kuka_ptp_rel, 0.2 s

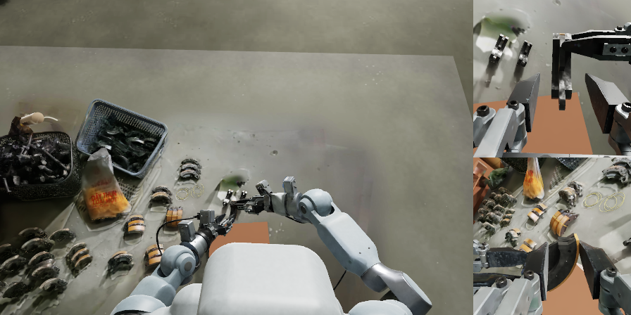R joints -44 60 -13 82 47 -36 -35, 431 56 214, 14 86 -48, 67 -44 -59, 29. L joints 85 -60 -10 -115 -56 24 -15, 388 77 216, 67 -45 -60, -13 -86 49, 42. Camera -1 30 1442, 45 2 -89, 3 -100 -1

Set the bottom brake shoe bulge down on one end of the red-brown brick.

R: GRIP(0.0)
L: PTP_REL {A1 -2.76, A2 -0.06, A3 2.25, A4 2.37, A5 -0.52, A6 -0.93, A7 -0.55}
L: GRIP(42.4)
